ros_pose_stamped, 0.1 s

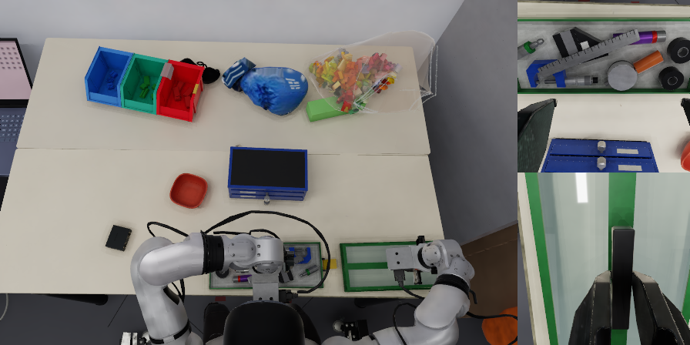R 226 -350 42, 1 18 -98, 100 7 3, 12. L 188 -2 167, 1 -1 -100, -4 100 -1, 81. Camera 63 20 1018, 37 0 -93, 3 -100 2
right_pose: {position: {x: 0.2261, y: -0.3497, z: 0.0420}, orientation: {x: -0.680, y: -0.728, z: -0.070, w: 0.056}}
right_gripper: {position: 0.0121}
left_pose: {position: {x: 0.1884, y: -0.0024, z: 0.1668}, orientation: {x: -0.021, y: 1.000, z: -0.004, w: 0.003}}
left_gripper: {position: 0.0806}

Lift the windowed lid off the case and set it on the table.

right_pose: {position: {x: 0.2261, y: -0.3540, z: 0.0361}, orientation: {x: -0.688, y: -0.720, z: -0.071, w: 0.048}}
right_gripper: {position: 0.0000}
left_pose: {position: {x: 0.1882, y: -0.0034, z: 0.1673}, orientation: {x: -0.020, y: 1.000, z: -0.005, w: 0.004}}
left_gripper: {position: 0.0805}
